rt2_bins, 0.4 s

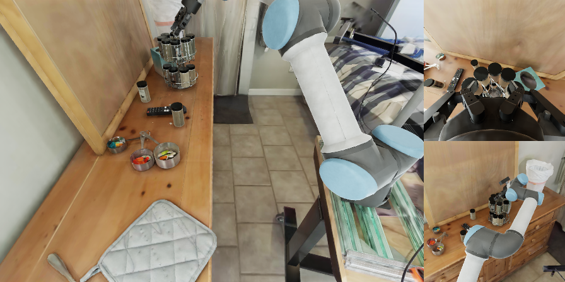R 780 -439 255, 57 31 -77, 48 -88 0, 80. Camera 381 499 520, 18 -71 -68, -97 -23 -1

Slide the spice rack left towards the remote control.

0 128 128 128 128 127 128 136
